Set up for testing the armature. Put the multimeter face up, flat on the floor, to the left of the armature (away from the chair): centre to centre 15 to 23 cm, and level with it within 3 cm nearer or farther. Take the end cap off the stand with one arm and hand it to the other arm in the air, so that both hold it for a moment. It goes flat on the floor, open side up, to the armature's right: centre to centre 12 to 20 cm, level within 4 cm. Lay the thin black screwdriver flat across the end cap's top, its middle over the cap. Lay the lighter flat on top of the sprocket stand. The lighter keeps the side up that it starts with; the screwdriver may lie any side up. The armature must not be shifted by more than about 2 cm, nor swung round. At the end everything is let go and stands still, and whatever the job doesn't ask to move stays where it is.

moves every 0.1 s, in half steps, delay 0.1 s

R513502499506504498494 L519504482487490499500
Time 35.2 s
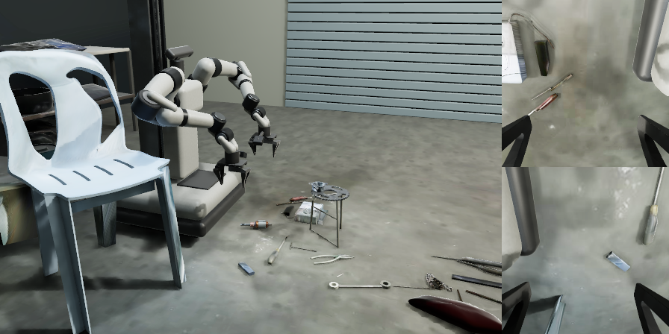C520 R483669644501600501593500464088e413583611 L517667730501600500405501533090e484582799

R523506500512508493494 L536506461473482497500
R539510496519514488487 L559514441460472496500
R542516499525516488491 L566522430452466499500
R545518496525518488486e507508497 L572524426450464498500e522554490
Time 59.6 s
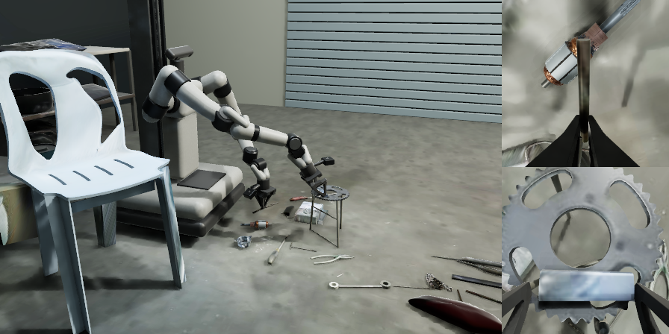C520 R573685667549587511524499403088e475604656 L513717686501600501424500565007e484640766

L455498382499486503494
L451500388499488503494e498512394
L446504396499492503494e496502399
L445502401498496501494
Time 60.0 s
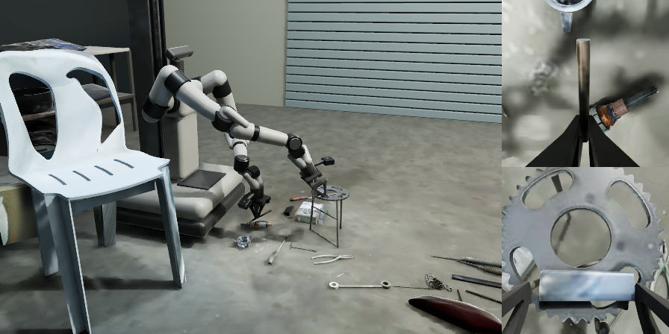C520 R573685667549587511524499403088e475604656 L502719666499600502419499559007e482645746

L444500404
L439504408
L440510426
L453506439
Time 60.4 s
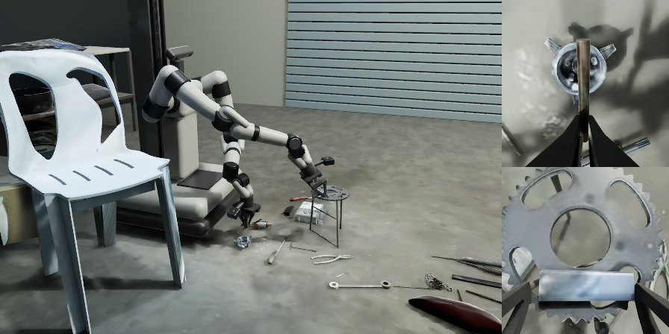C520 R573685667549587511524499403088e475604656 L491720650499600501419499558007e478645732

L478500465e493490464
L492498486e503490484
hold
L506502504
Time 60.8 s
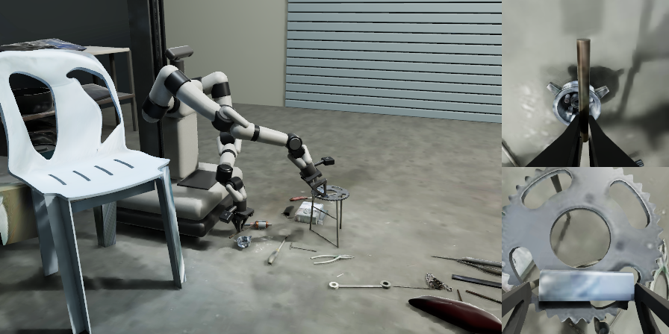C520 R573685667549587511524499403088e475604656 L489720647499600500419500558007e476645727

L505502502
L503500503
hold
hold
hold
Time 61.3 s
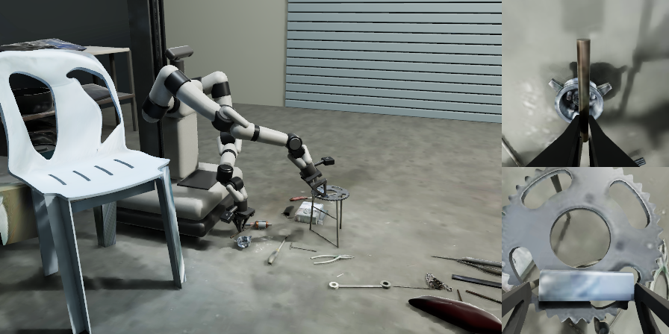C520 R573685667549587511524499403088e475604656 L490720647500600500419500558007e476645727

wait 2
R501494497 L501520497
R500486496 L503538497
R500470496 L499548498
R501454497 L494542496
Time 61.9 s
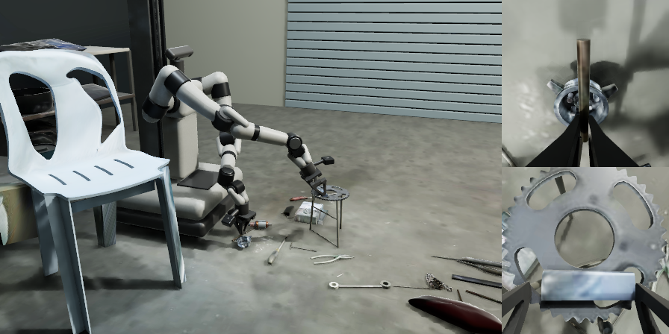C520 R573683669548587513525500403088e474603653 L491727648500600501419499558007e475646726

R468454467497484503500 L495526491
R436462445496470506500 L497516493
R409472413493464511500 L498508494
R402472398491462510500 L497506499
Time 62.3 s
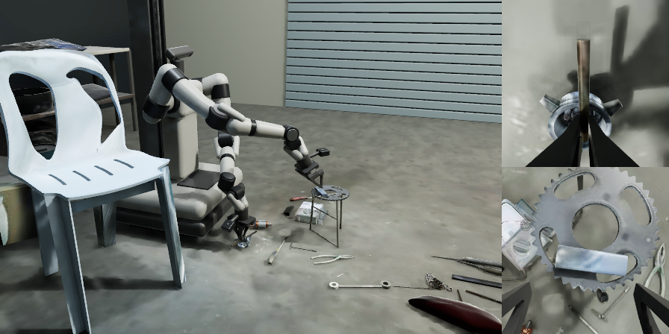C520 R559676661541589520545499411088e465595639 L490730646500600500419500558007e473646724

R401468407493458509500 L496504500500500500514
R408460415494458507500 L496504501500500500514
R408460415492458507500 L496504501500500500513
R406462416492458507500
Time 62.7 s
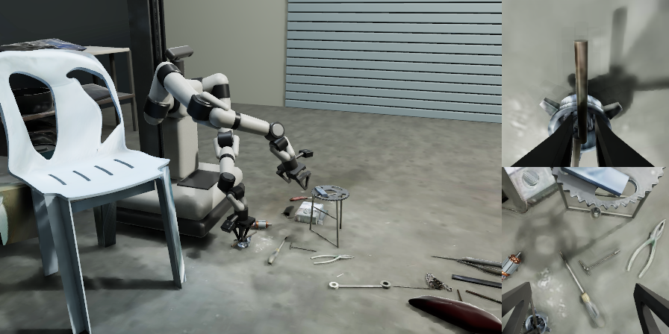C520 R540670646527592527570500429088e451583626 L490730646499600500419499558020e473646724

R420466430494464507500
R435470441493472505500
R467482470496484501500
R490492491498494501500
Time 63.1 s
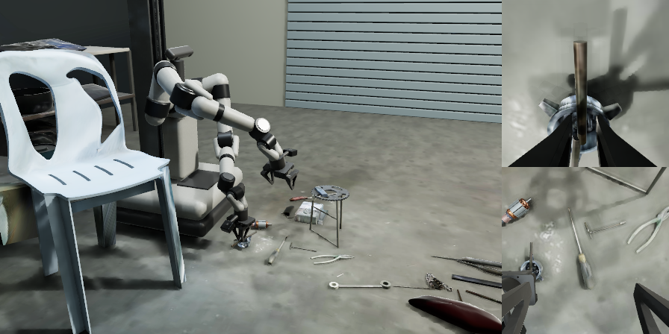C520 R529666635521594527580499440088e442576622 L490730646500600500419500558020e473647724

R501496502
R500498506
R500498504
R500498504
hold
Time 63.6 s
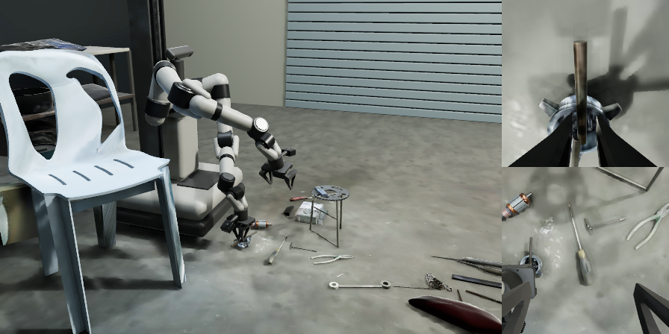C520 R529666635521594527580499440088e441576622 L490730646500600500419500558020e473647724

hold
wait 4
L502482499
L504466499
L518452514502504499500
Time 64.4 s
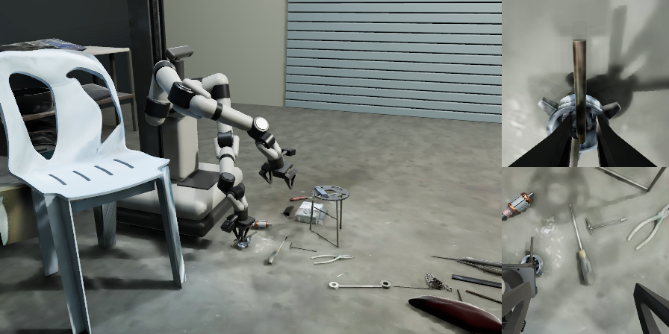C520 R529666635520594527580499440088e441575622 L490727647500600500419500559020e475646727

L533446530503508497500
L562462568506512493507
L580482598508516493507
L586494615510518492510
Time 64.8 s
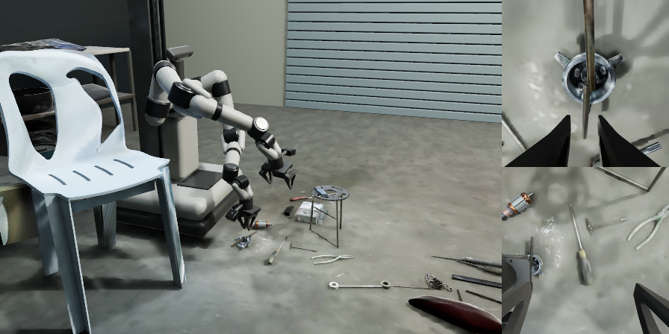C520 R529666635520594527580499440088e441575622 L500720656504600502424502565026e482642736

L584492614510518492506
L583486607507520491509
L589482605507520491506e545444584
L590482607507518491508e538438578
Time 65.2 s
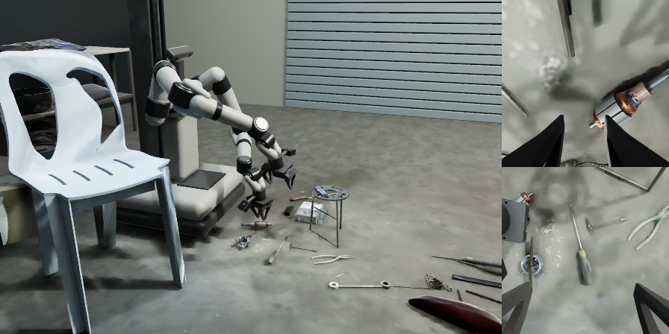C520 R529666635520594527580499440088e441575622 L518718680511599507435502576038e491634756

L591480605508518488505
L583482601507520491508
L581484602508520493506
L587480604507518491509
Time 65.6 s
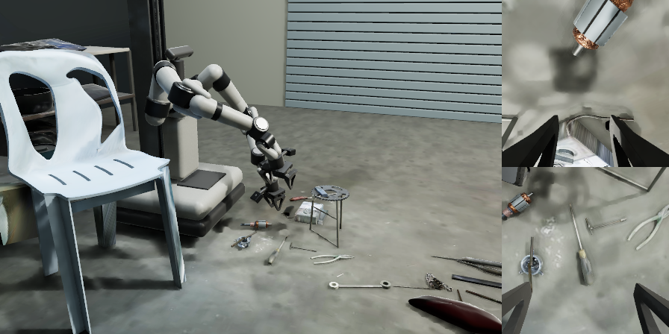C520 R529666635520594527580499440088e441575622 L532716698517598510446501584046e495625768

L588478602505518490506
L583486590505518492507
L582490582508516493505
L580502532506514493500
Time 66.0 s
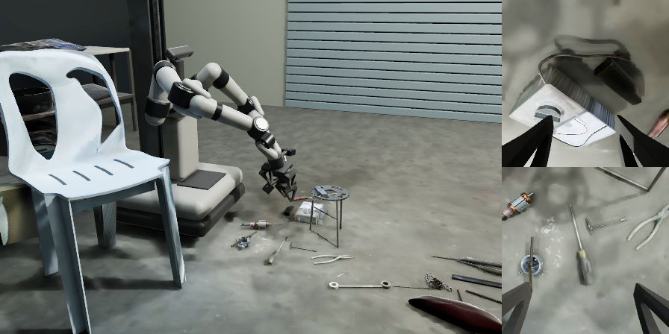C520 R529666635520594527580499440088e441575622 L551714718525596512459499591055e497618773

L576510486503512492500
L556516449500510496500
L536516437499510498500
L518508457499506498500
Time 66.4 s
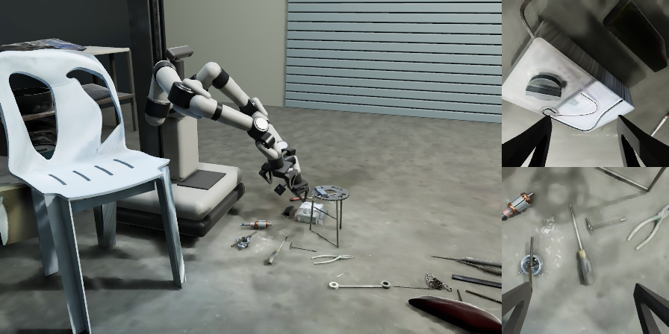C520 R529666635520594527580499440088e441575622 L562717712529595512464499593055e499619767

L506500481
L500496496
L500496496
hold
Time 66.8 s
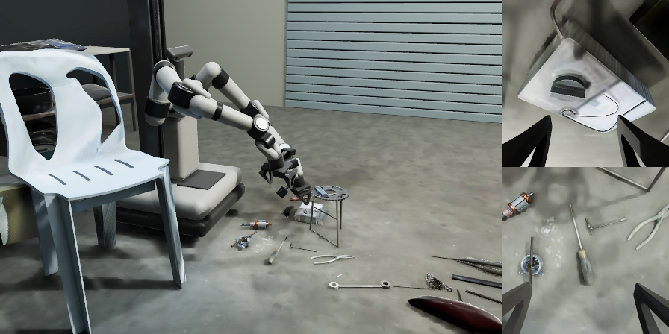C520 R529666635520594527580499440088e441575622 L563717711529595512465499594055e499621762

hold
L507514491
L515530484
L512534481
L500528477
L500524483
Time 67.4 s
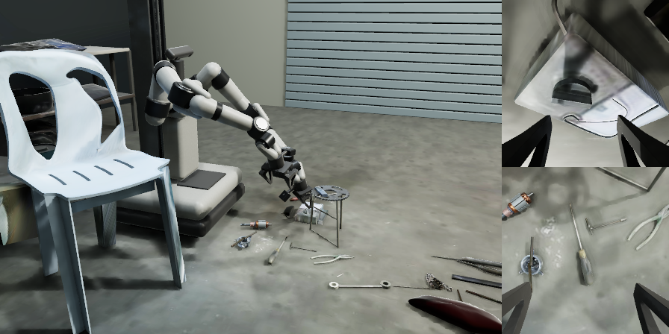C520 R529666635520594527580499440088e441575622 L565722709530595512465499594055e499623757

L505524490
L501522491
L496520491
L496512495
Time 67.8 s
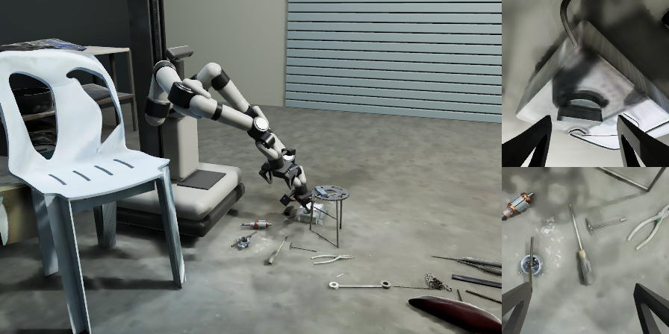C520 R529666635520594527580499440088e441575622 L566726708530595512465499594055e499625753

L497506499
L499502498498500501466
L499502498498500501466
L499502498500500500478
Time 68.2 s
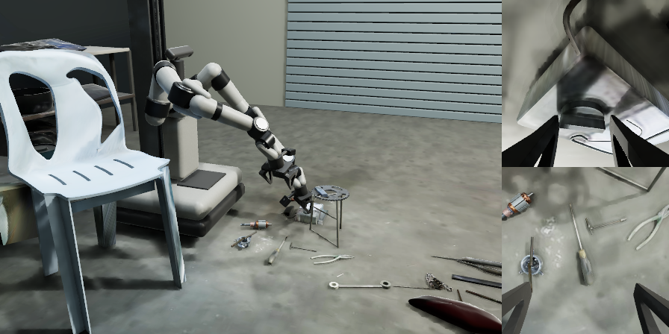C520 R529666635520594527580499440088e441575622 L566727707530595511465500594036e499626752

L498502501501500502485
L498502501501500502485
L498502501500500500485
hold
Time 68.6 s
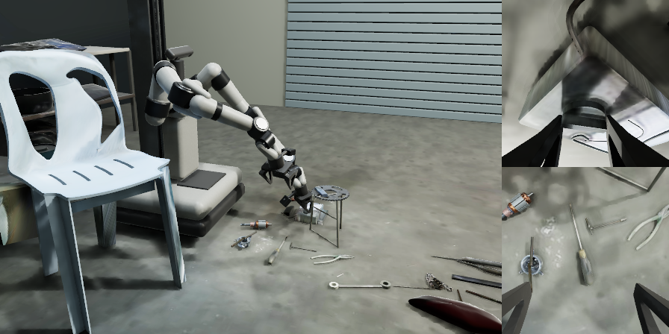C520 R529666635520594527580499440088e441575622 L566727707529595511465499594036e499625752

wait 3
L495490504502500506490
L494476507504500509490
L492458512505500513490
L497442516507500512490
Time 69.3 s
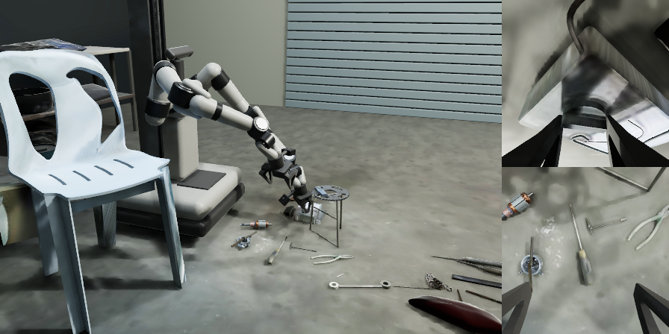C520 R529666635520594527580499440088e441575622 L562725709522597513465495594036e499624755

L491436521505496507490
L479442523502492499490
L453460528501490497490
L434478534502488499490
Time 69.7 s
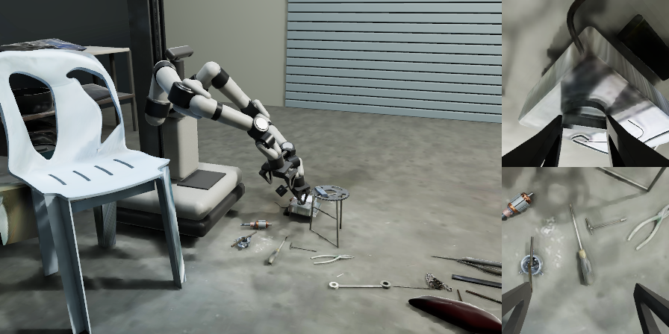C520 R529666635520594527580499440088e441575622 L556716711519597515462493592036e499619765

L425484528501488502490
L421486523501488502490
L419486524502488499490
L419486522502488499490
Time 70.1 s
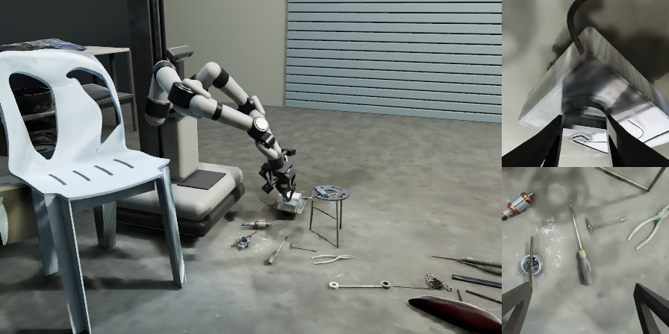C520 R529666635520594527580499440088e441575622 L538715716516597517455492589036e496616776

L419488522501488502490
L419488522501486502490
L426490519500488500490
L432496517501490497490
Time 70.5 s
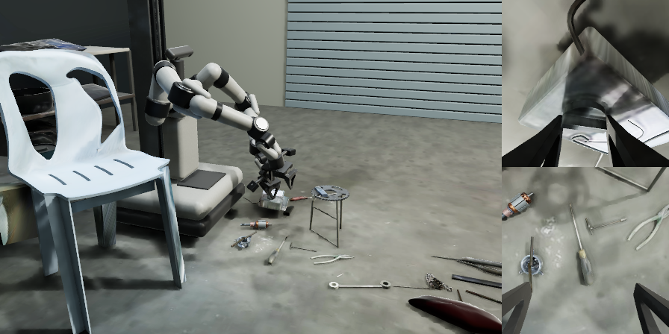C520 R529666635520594527580499440088e441575622 L519714720513597519446491584036e493616782

L463518510499494492490
L488536502498498488490
L501540497498500488490
L505532496498500488490
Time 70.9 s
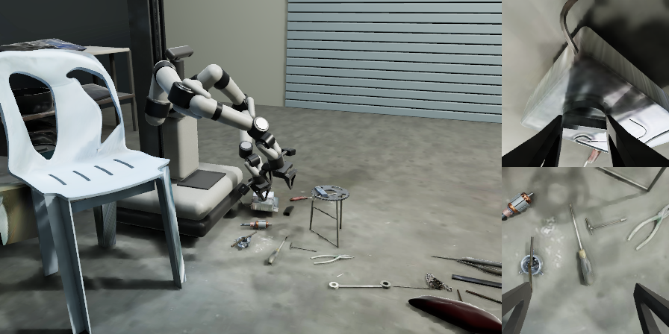C520 R529666635520594527580499440088e441575622 L514720723518596520445493583036e491619783

L508514493497500493490
L509502495
L509494496
L510494498
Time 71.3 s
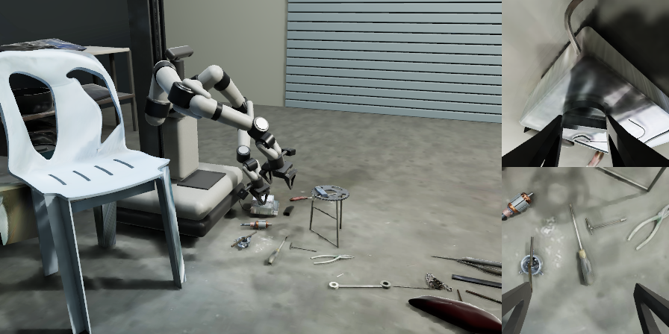C520 R529666635520594527580499440088e441575622 L514723722520596519445495583036e490621782

L510494498
L510494498
L508496499
L504498499
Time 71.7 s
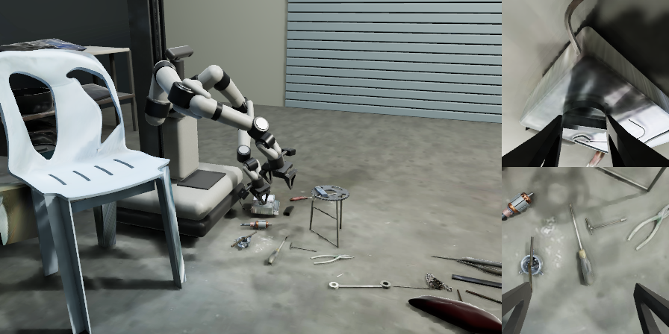C520 R529666635520594527580499440088e441575622 L515722722521596518445496583036e490621782

hold
hold
hold
L502510499500500496490
L503520501499500492490
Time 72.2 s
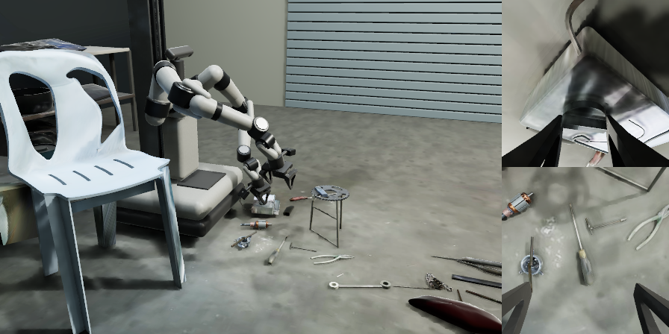C520 R529666635520594527580499440088e441575622 L516722722522596518444497583036e490622782

L498524501500500494490
L492522501
L491514499
L493506498
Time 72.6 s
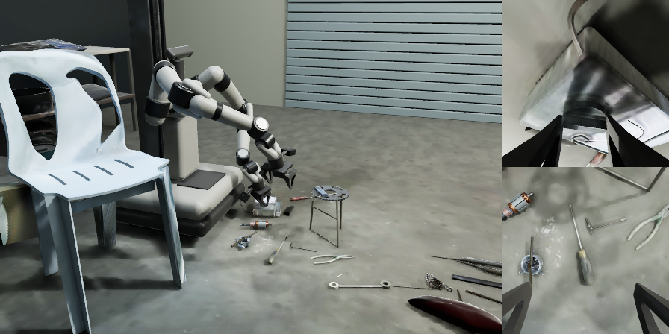C520 R529666635520594527580499440088e441575622 L516726722525595518444499583036e490624781

L496504500499502498519
L496504500500502500519
L496504500500500500516
L493504503
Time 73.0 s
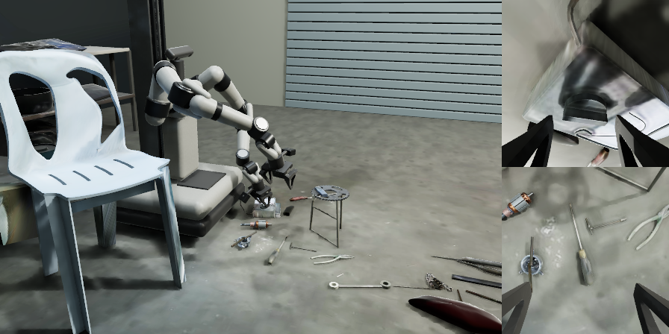C520 R529666635520594527580499440088e441575622 L517725721526595518444500583054e490624781

L493504503
L497502503
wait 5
L500488500
L500476500
L503456501
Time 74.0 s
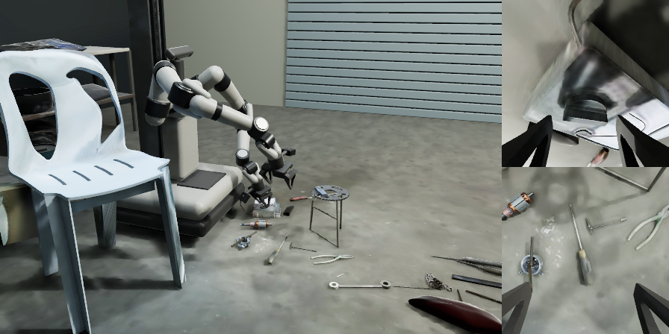C520 R529666635520594527580499440088e441575622 L517723721526595518444500583054e490621782

L509440501
L529418515
L542404525
L546412530
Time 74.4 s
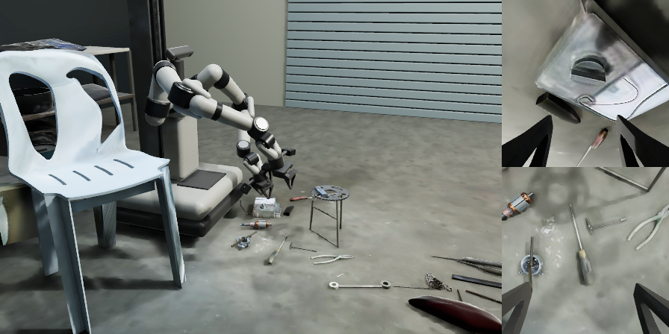C520 R529666635520594527580499440088e441575622 L520710724526595518444500583054e491614785

L538428522
L519460510
L503486503
L496498500
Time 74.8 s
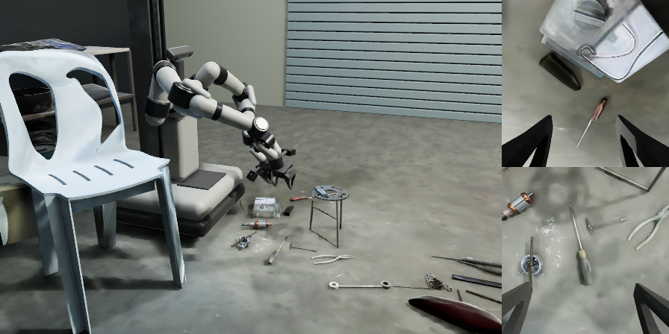C520 R529666635520594527580499440088e441575622 L526701727527594518443501582054e491605789

L494500496
L494500496
L495500498
L495498498
L497498497
hold
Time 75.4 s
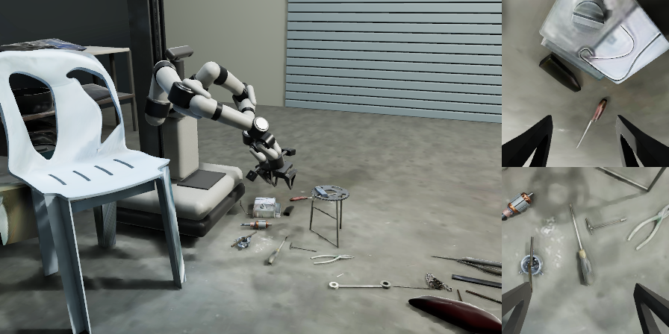C520 R529666635520594527580499440088e441575622 L525701726526595518444500583054e491605789

hold
hold
hold
hold
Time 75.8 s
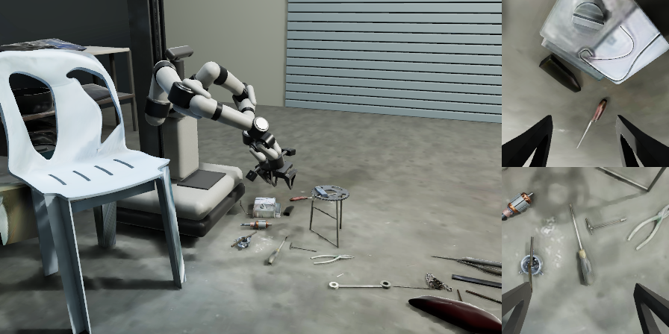C520 R529666635520594527580499440088e441575622 L525701726526595518444500583054e491605789

hold
hold
hold
hold
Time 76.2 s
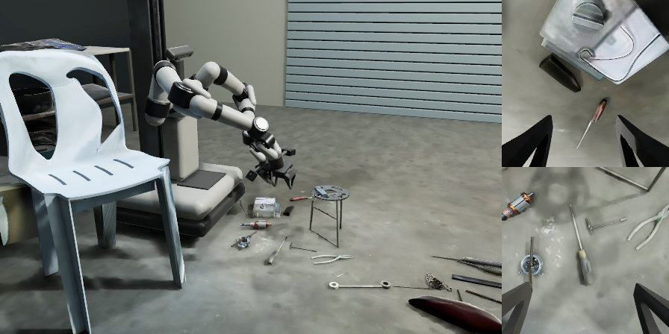C520 R529666635520594527580499440088e441575622 L525701726526595518444500583054e491605789

hold
hold
hold
hold
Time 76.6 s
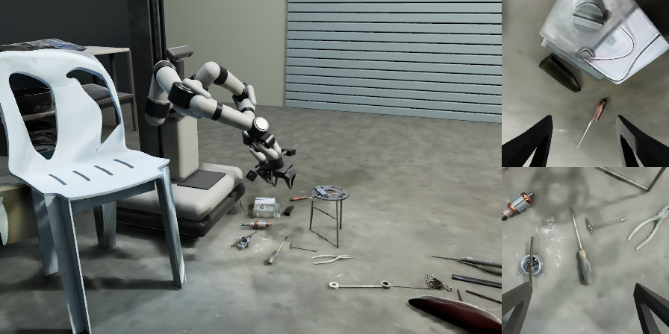C520 R529666635520594527580499440088e441575622 L525701726526595518444500583054e491605789

done
